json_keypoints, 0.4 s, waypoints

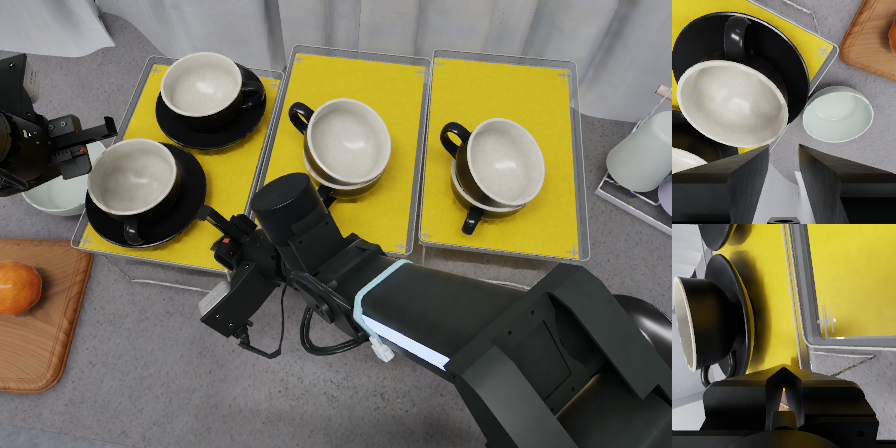R 413 141 148, 35 73 -59, -24 -53 -81, 0. L 470 291 248, 40 1 -92, -23 97 -9, 23. Camera 149 -9 752, 43 1 -90, -2 -100 -2
{"right": {"points": [370.0, 53.5, 218.5, 414.9, 146.4, 156.4, 410.1, 135.7, 140.2]}, "left": {"points": [422.4, 290.5, 358.0, 465.1, 312.0, 245.9, 475.0, 270.4, 249.9]}}

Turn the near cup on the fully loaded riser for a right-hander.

{"right": {"points": [369.6, 51.3, 215.7, 414.9, 142.6, 151.5, 409.8, 131.7, 135.6]}, "left": {"points": [426.2, 289.2, 341.2, 468.8, 307.8, 228.6, 476.8, 266.0, 232.8]}}
